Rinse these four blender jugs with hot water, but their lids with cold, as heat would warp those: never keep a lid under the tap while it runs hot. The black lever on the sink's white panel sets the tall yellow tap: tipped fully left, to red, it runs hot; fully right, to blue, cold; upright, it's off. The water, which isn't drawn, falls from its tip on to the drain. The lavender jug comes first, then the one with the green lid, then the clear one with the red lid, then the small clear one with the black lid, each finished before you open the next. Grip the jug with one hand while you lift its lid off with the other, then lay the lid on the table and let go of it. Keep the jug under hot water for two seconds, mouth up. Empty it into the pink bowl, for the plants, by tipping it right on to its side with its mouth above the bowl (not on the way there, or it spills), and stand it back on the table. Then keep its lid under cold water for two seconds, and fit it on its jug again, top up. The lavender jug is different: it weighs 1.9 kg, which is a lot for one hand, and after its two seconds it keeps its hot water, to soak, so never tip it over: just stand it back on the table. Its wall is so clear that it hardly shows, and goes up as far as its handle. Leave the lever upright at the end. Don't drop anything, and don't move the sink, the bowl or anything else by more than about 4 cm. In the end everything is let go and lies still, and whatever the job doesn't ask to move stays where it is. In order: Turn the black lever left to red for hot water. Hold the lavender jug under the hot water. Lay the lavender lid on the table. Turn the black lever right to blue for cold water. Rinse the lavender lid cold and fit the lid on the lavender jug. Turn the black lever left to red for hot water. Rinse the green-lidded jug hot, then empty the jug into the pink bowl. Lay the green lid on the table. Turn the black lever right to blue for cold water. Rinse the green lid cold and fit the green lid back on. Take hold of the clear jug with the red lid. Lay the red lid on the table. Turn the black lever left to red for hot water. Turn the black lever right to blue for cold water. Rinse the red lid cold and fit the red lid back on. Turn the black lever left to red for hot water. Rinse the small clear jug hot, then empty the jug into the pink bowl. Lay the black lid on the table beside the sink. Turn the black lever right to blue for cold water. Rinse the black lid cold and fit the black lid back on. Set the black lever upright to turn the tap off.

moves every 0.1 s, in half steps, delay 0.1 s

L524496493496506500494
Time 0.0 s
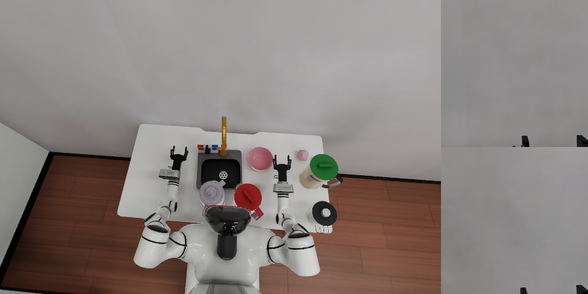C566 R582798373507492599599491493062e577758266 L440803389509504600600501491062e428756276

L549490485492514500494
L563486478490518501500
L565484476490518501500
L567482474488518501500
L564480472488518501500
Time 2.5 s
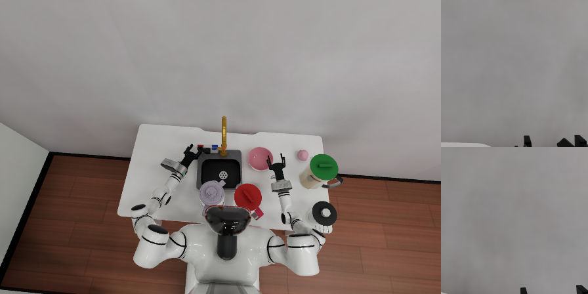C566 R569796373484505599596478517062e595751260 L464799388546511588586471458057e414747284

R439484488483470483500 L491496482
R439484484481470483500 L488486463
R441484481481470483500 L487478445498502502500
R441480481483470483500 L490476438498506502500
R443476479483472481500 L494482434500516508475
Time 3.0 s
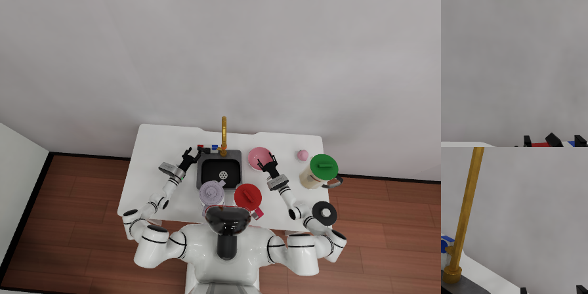C566 R554793369461525588583468546062e608740259 L462796379547513587586474457057e406743278

R443474477483472481500 L500488430501524516475
R442474475483472483500 L502490430503528520484
R444474473483470483500 L504490428503530520500
R444470469483470483500 L502492428501532520500
R446470469485472481500 L502492430501534518500
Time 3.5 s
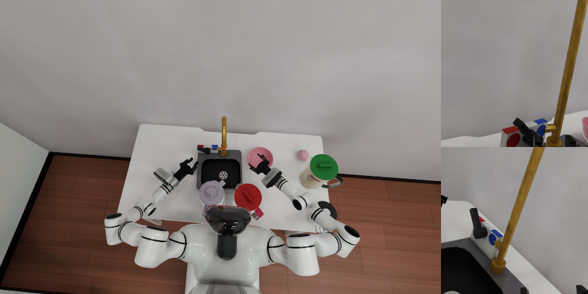C566 R539787362446546570562465570062e615730264 L463793361565521573576488436032e394732275

R448468465485472483500 L502490430501534518500
R450468465485472483500e511444559 L502488430501534520500
R452468463485474483500 L502488430501534520500
R449472457485474481500 L502488430501534518500
R453468457485474483500 L502488430501534516500
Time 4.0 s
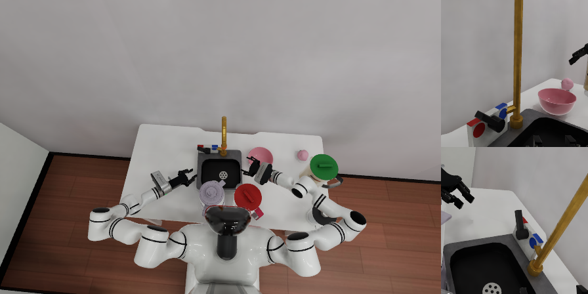C566 R526780352440564549539469587062e616718277 L464791343579532551555499416032e388717278

R455466457485474485500 L500488430501534516500
R459468456487476485500 L500488430501534516500
R459468454487476485500 L502486430501534516500
R459468452487476487500 L504484432501532514500
R461466454487476487500 L504484432499532512500
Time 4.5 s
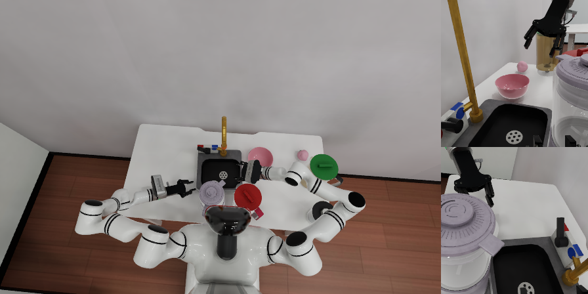C566 R515772340441576526515478596062e611705291 L464788325586544527527505404032e386704282

R463468454487478487500 L504486430499534512500
R461466456487478489500 L506484432501534512500
R461468454487476491500 L508484431501534510500
R461468454487478491500 L510484433500534508500e520456537
R476480473492488494500 L508488459500520504500e520468535
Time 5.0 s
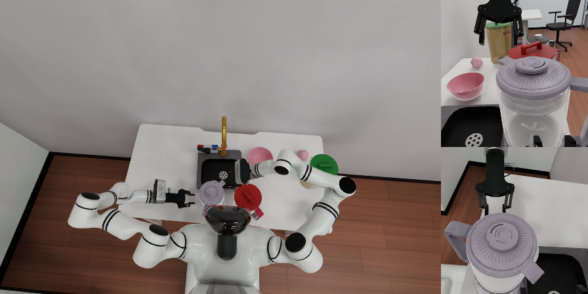C566 R506765328446584505493489599062e601698302 L466785307585552501497507400032e388693286

R481482477494488496500 L508488467498518504500
R482484473494486494500 L510490461498520504500
R474480471494486494500 L512490463500520504500
R485488483496492496500 L507494476500514502500e519482525
R489490485496494498500 L505494482500512502500e522482527
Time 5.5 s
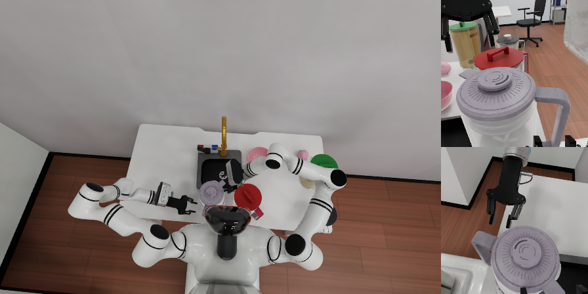C566 R501761322449586496483495598062e593694307 L468783299583554488482506402032e391688292

R491490484496494498500 L507494482500510502500
R487488487496492498500 L507494482500510502500
R489492489496494498500 L503498484500508502500
R489492489498496498500 L505498488500508502500e519488521
R491492488498496498500 L505496488500508502500e523488525
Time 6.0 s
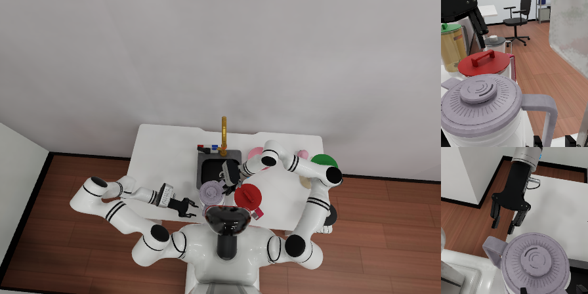C566 R499759318451587491478498598062e590693309 L469782295581556481474506404032e395685296

R491492488498494498500 L505494486500508500500
R494494492 L503496488
R496496496 L502498494
Le509496510
Le509496510
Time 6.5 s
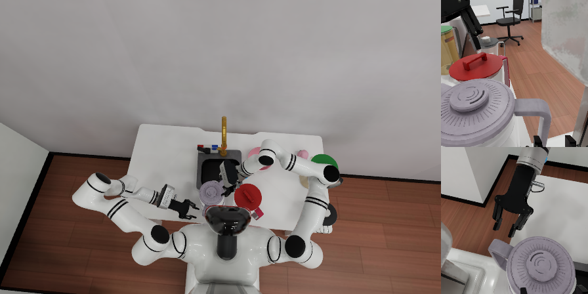C566 R498758317452587489476499597062e588692310 L470781293580556479471506405032e397683299

hold
hold
hold
hold
R482498497 L516512497
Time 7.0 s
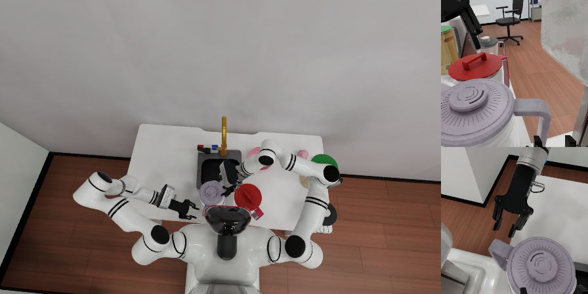C566 R498758317452587489476500597062e587692310 L470781293580556479471506405032e398684300

R466496494498500502500 L532524494498502500500
R459504492 L542528492
R468512494 L540526492
R480510495 L524516495
R486516499 L518514495
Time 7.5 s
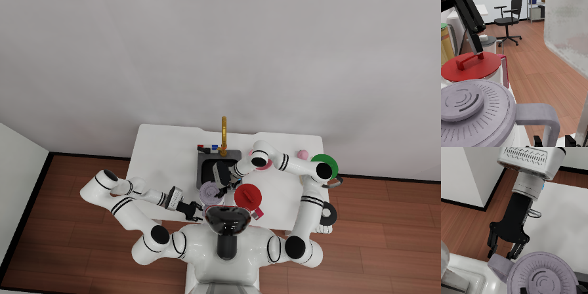C566 R490758315451587488476500597062e582693312 L478787291580556477470505405032e400689303

R488522499 L520516495
R490522497 L522516495
R494516498 L514512497e511508511
R496514498 L506506500
R494516498
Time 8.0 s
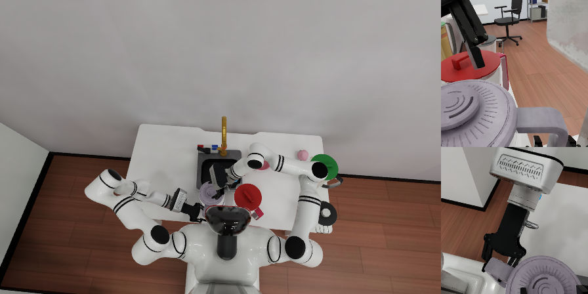C566 R488762315451587488476500597062e580695313 L482789290580555477470505405032e401692305

R494516498
R494516498
R496514498
R498510500 L500500500500500500468
R500506500 L500500500500500500468
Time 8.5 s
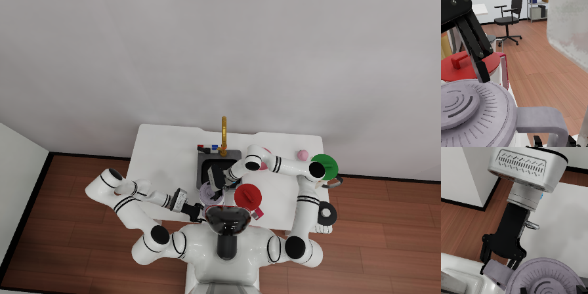C566 R486765314451587488476500597062e578696314 L482789290580556477470505405020e402692305

L500500500500500500480
L500500496500500500487
L500500496500500500487
L500498498500500500487
hold
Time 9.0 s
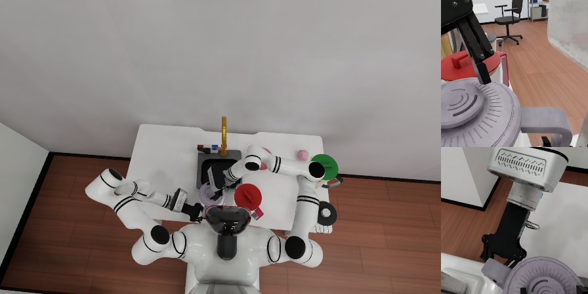C566 R486765314452587488476500597062e578696314 L482789290580556478470505405014e401692305

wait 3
R500506500
R500512500
R502512500
R500512498
R500514498
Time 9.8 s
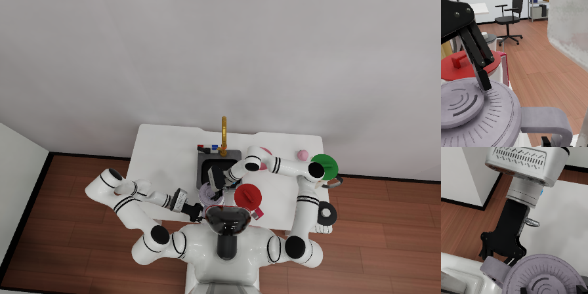C566 R486768314452587488476500597062e579698314 L482789290580556478470505405014e401692305

R500512498
R500512500
R500500500
R500500500
hold
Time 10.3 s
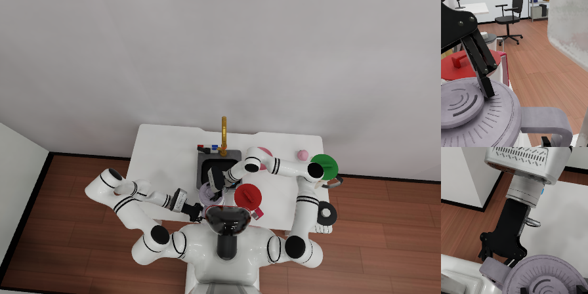C566 R485769314451586488476500597062e578699314 L481789290580556478470505405014e401691305

hold
hold
R502498502
R502498502500500500460
R500500500500500502460
R502502504500502500460
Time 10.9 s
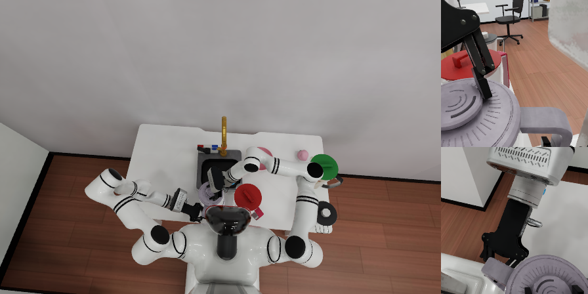C566 R485768314451586487476500597050e578698314 L482789290580556478471505404014e401691305

R502502502500500500460
R502500502500500500460
R502500502500500500460
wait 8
R502478500
R502456500
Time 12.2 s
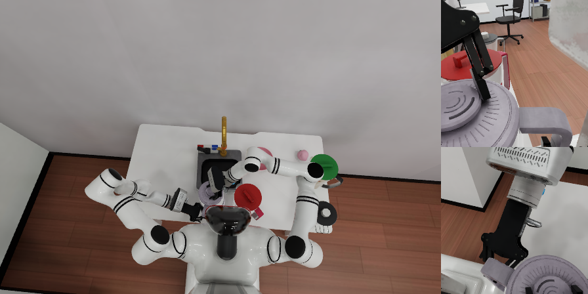C566 R486768314452587487476501597050e578697314 L481789290580556478470505405014e401691305

R494434500
R492428500
R509440512500504502490
R525456525502506502490
R544476537502508502490
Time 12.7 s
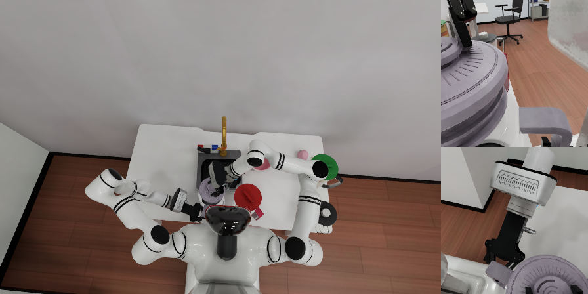C566 R490755317452587489478500598050e581691312 L481789290580556478470505405014e401691305

R548484541502510502490
R548490539502512502490
R546494537504510502490
R550502539504510502490
R546502539502510502490
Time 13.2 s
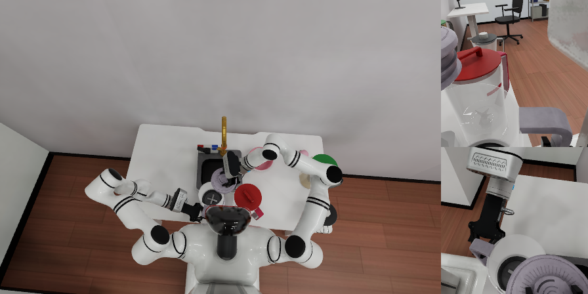C566 R504754327452587496487497599050e591690308 L481789290580556478470505405014e401691305

R546506541502510502490
R547510543504512502490
R546512539504512502490
R542516540504510504490
R544520541506512504490
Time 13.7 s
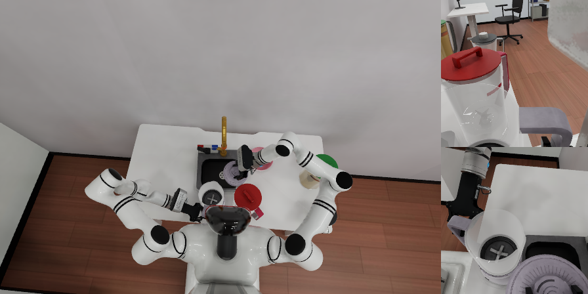C566 R517759337452588502495495600050e599693304 L481789290580556478470505405014e401691305

R542520540504512502490
R540526534504510504490
R542534532504510504490
R544536528502510502490
R541536522502510502490
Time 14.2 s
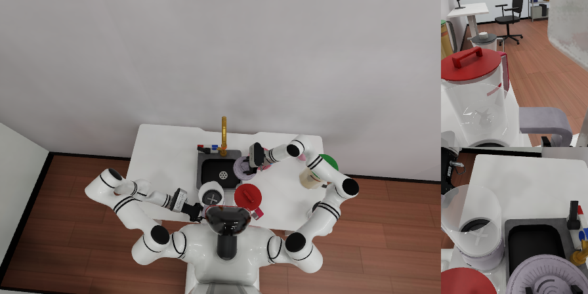C566 R529767346452587510505492600050e605698298 L481789290580556478470505405014e401691305

R543542518502512502490
R541544514500510502490
R538544506500508504490
R536548498498510504490
R536548492498508502490
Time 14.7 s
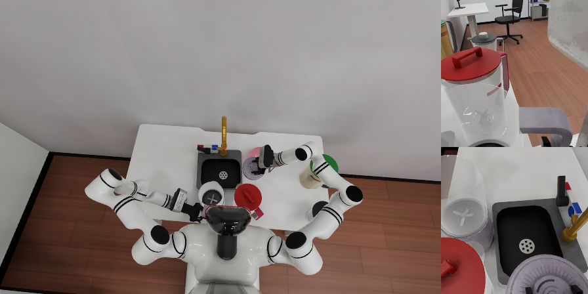C566 R542780348453587513514492599050e610704293 L481789290580556478470505405014e401691305

R531546490498508502490
R533550486498508504490
R531550484498508504490
R529550480496508502490
R525550479498508502490
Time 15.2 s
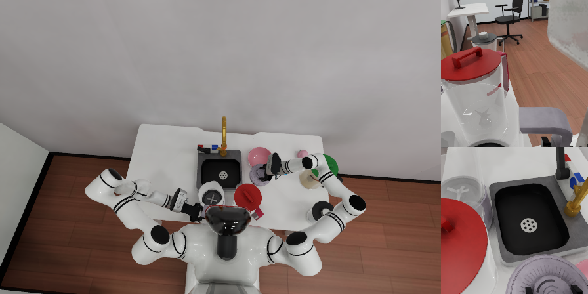C566 R552795343454587514520495598050e614712284 L481789290580556478470505405014e401691305

R523550477498508504490
R518552473496506504490
R516552471496508504490
R514550473496508504490
R511552475498506504490
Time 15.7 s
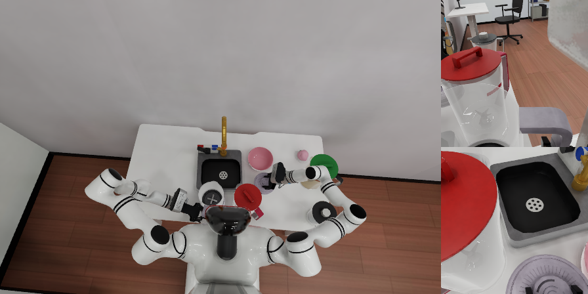C566 R558808335453587513525499597050e615718278 L481789290580556478470505405014e401691305

R507554478498506504490
R501556486
R496556500
R492542508
R494530504
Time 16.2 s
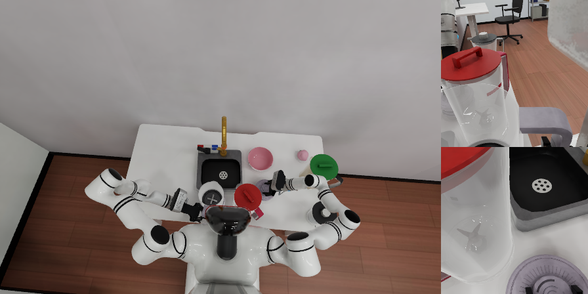C566 R559822332452587513527501596050e614725275 L481789290580556478470505405014e401691305

R496512506
R494502506
R496498504500500500514
R496498504502500500513
R496498504502500502511
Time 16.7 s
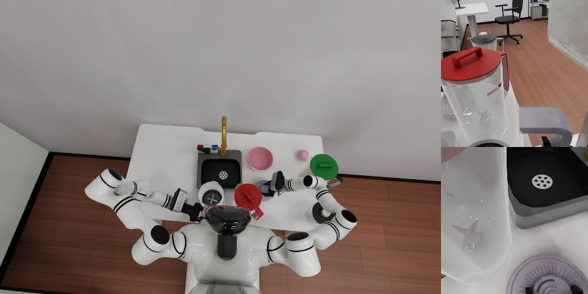C566 R559824332453587513527500596058e612727276 L481789290580556478470505405014e401691305

R496498504
R498498504
R498498502
R498498502
R508480500
R520462495
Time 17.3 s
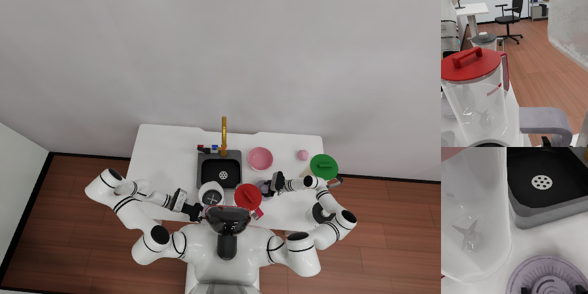C566 R559822332451586514528500596061e613726275 L481789290580556478470505405014e401691305

R518448499
R508444504500498502500
R485442515502492504473
R471444522502492506473
R450434531502490508482
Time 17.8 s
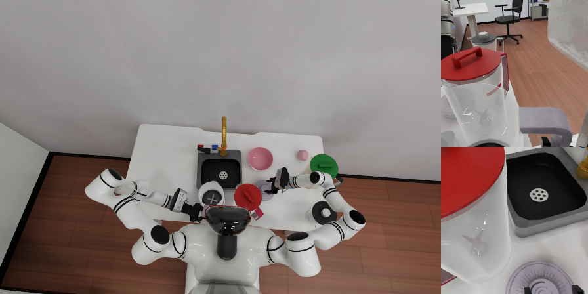C566 R558809334449585513525500597038e615720276 L481789290580556478470505405014e401691305

R442428535503490510500
R432424538505488512500
R434430534505488510500
R429432526505488510500
R425432520503488510500
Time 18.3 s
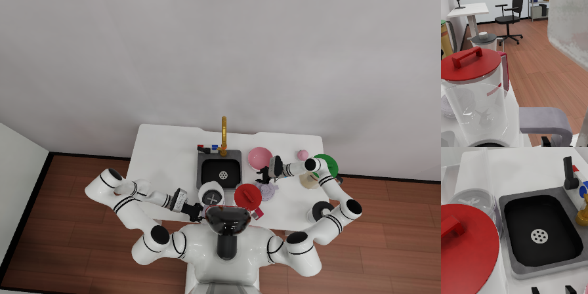C566 R542791342441580510516499599035e612716286 L481789290580556478470505405014e401691305

R418436509503486512500
R414438503503484512500
R423452490501486510500
R429460486501488510500
R441470483500488508500
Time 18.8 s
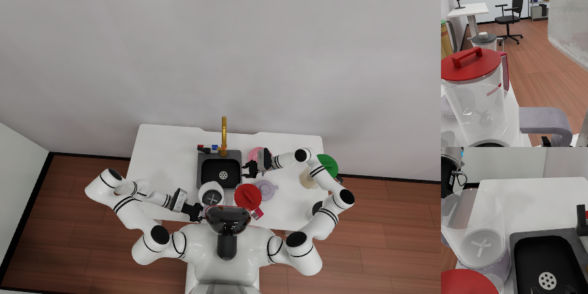C566 R523778342433574504505499600035e606714294 L481789290580556478470505405014e401691305

R439470480500488508500
R436470476498488508500
R439472478501488510500
R436480476500490508500
R434486472498490508500
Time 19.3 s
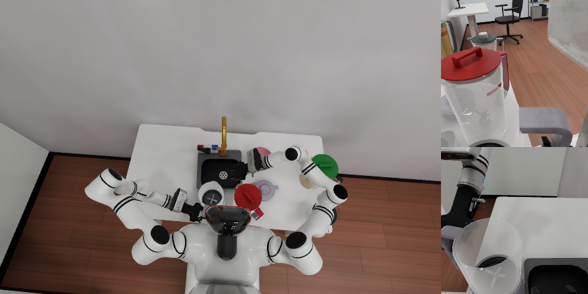C566 R507771337427569497496500600035e601715299 L481789290580556478470505405014e401691305

R436490472500488508500
R440504473500490506500
R442512473498492504500
R448514473498492504500
R467508486
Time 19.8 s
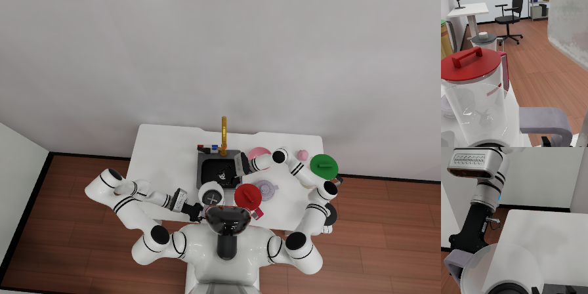C566 R492771330424564490487500599035e595719302 L481789290580556478470505405014e401691305

R478514493
R478520499
R480520495
R488512499
R490510499
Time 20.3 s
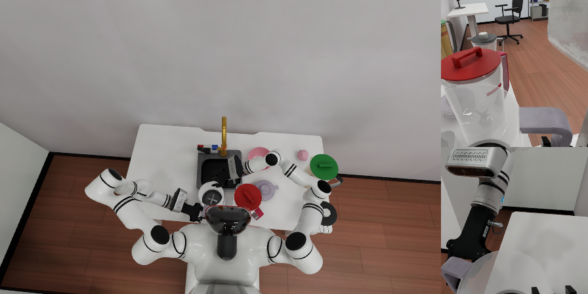C566 R487774329424564490487500599035e591721303 L481789290580556478470505405014e401691305

R488512501
R488512499
R490512499
R490512499
R490510499
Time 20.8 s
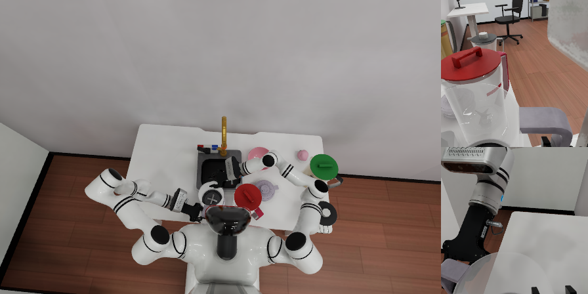C566 R484777328424564490487500599035e589723304 L481789290580556478470505405014e401691305

R494506500500500500465
R498504500500500500465
R500502500500500498477
R502500504502500500493e502490504
R502500506502500500493
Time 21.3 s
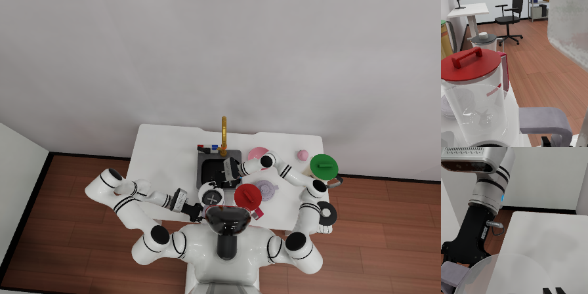C566 R483778327424564489487501599008e588723304 L482789290580556478470505405014e401691305

R502500506502500500493
R502500508
R502500508
R502500506
R502500506
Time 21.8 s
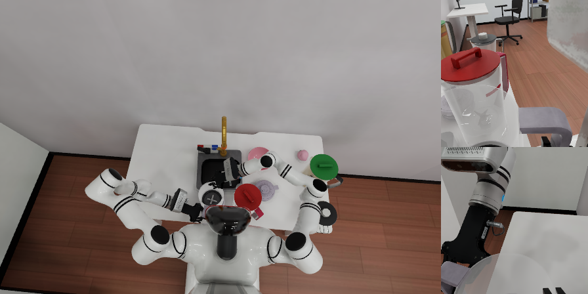C566 R483778327424564489486501599008e589721304 L482789290580556478470505405014e401690304

R502500506
R502500508
R502500506
R502500506
R502480504 L500480500
R502460500500500500493 L502458500
R502444502 L502444502
R500438506 L500440506
R498436506 L500438506
R498436504 L500438504
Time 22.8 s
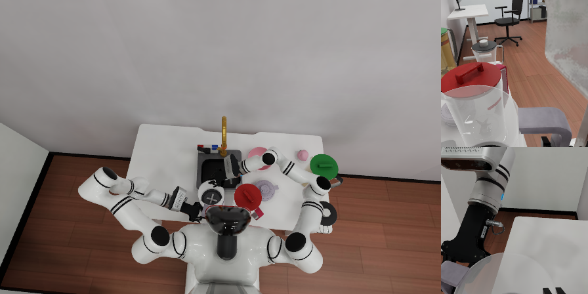C566 R484766327424564488486502599008e590715306 L482777289580556477470504405014e402680303

R509448521502504500493 L505452524500506500490
R520460541504508500493 L510464541502510500490
R528476561504514502493 L514484563506512500490
R532486564502514502493 L514494569504514500490
R534494568500514502493 L518498571502514500490
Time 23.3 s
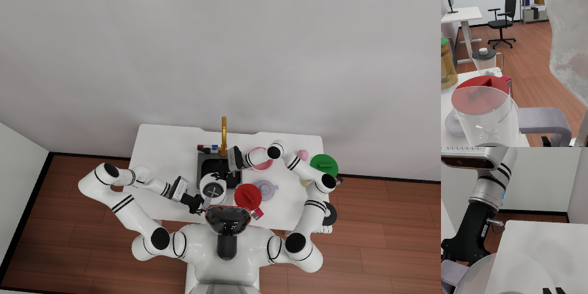C566 R489759336424565494493501600008e592710307 L484770298577556471463503407014e408675305

R532494568500514502493 L518500571504512498490
R530496568502514502493 L518502571504510498490
R528496568502512502493 L518502571502510500490e550530537
R524494569502510502493 L516498573502508500490e550532535
R520492569500508502493 L514498571502506498490
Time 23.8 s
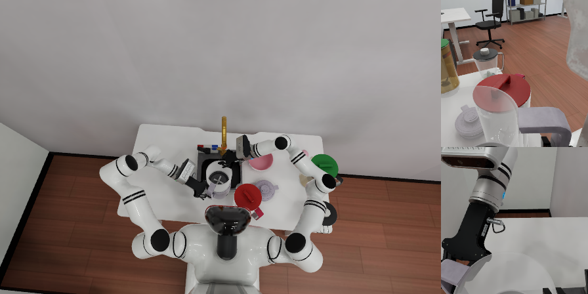C566 R497760351424565501503501600008e590710307 L488771315574556463454503411014e419681314

R511490543 L511496545
R508490540 L510496541
R508492540502502502493 L508494542502502498490
R509490546502506502492 L509496548
R506490534 L508494534
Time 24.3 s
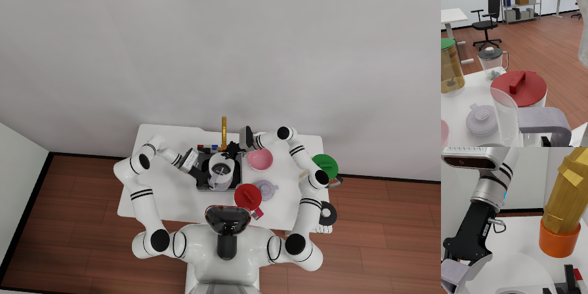C566 R500760362424565503505501600008e584708311 L490771325573557462451504413014e426688319

R504490528 L507492526
R504490526 L507492526
R504490526 L507492526
R501490524 L507492524
R501490524 L507492522
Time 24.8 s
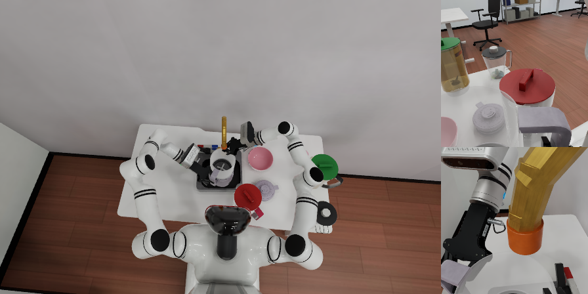C566 R501760366424565503505501600008e579707313 L491771329573556462451504413014e428692320

R501490524 L507492522
R501490522 L507492522
R501490516 L505492516
R499490510 L505492510
R498490508 L504490508
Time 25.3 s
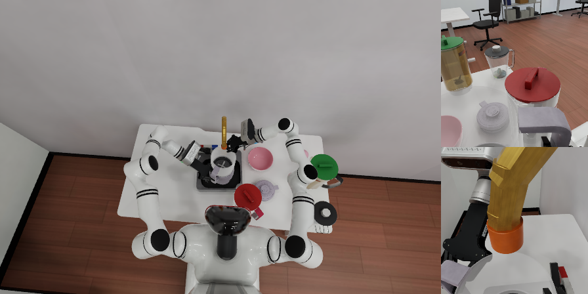C566 R501760368424565503505502600008e575705314 L491771332573557462451504413014e430695320

R498490508 L504490508
R498490508 L502492508
R498490508 L502492508
R498490508 L504492508
R498490508 L504492508
R498490508 L504492508
R498490508 L504492508
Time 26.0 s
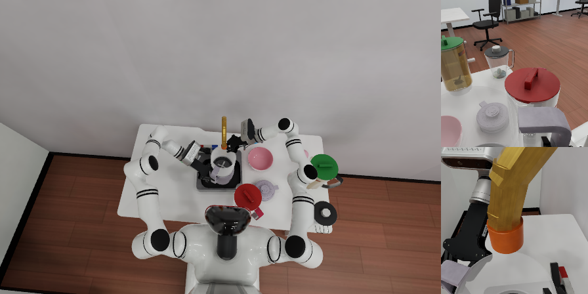C566 R501760368424565503505502600008e575705314 L491771332573557462451504413014e430695320

R498490508 L504492508
R498490508 L504492508
R498490508 L504492508
R498490508 L502492508
R499490510 L502492508
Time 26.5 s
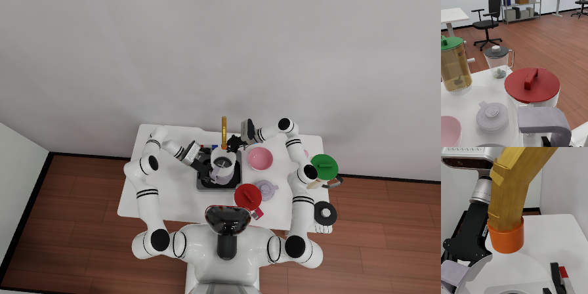C566 R501760368424565503505502600008e574705314 L491771332573556461451504413014e430695320

R499490510 L503492510
R499490510 L505492510
R499490510 L505492510
R499490510 L504492508
R499490510 L504492508
